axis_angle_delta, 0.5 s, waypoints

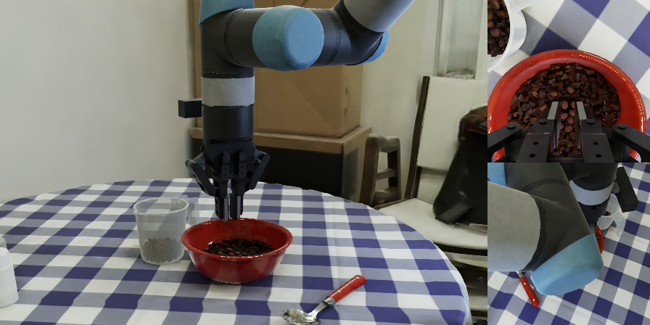R 596 -200 91, -1 0 -100, -63 -78 0, 13. Camera 272 524 351, 37 -90 -23, -92 -38 0

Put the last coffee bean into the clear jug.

position: 0.3 -0.6 -5.5; rotation: 0.05 -0.01 1.00 5.1; gripper: 1.3
